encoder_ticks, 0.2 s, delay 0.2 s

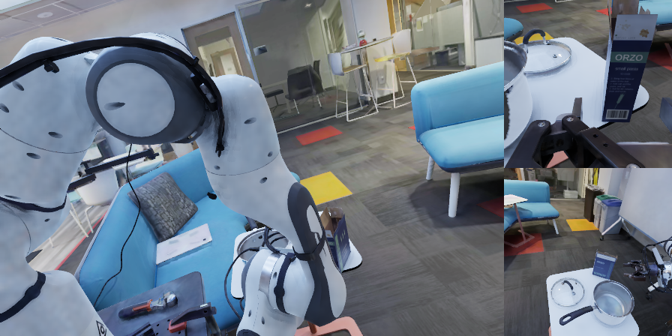R joints -16 53 12 -131 127 113 -10, 510 158 92, 65 70 -30, 73 -68 0, 74. Camera 312 -456 624, 16 93 -32, 92 -25 -28
1861,2654,2182,556,3492,3336,1938,74

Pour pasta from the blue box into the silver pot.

1852,2712,2195,587,3554,3290,1901,74
